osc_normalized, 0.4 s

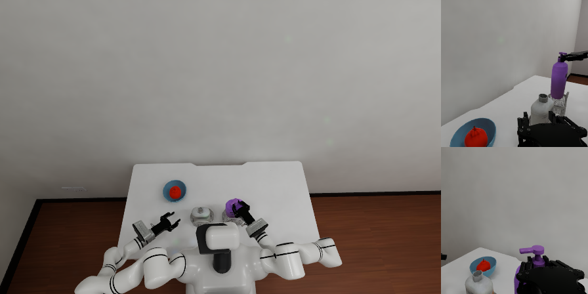R 297 -87 300, 86 49 -18, 50 -87 0, 27. L 258 232 232, 62 -72 -31, -76 -64 -2, 47. Camera -105 20 1464, 54 -3 -84, -5 -100 1

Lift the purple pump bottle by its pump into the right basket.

[-0.003, -0.005, -0.208, 0.010, 0.015, 0.009, 1.00, 0.000, 0.000, 0.000, 0.000, 0.000, 0.000, -0.57]
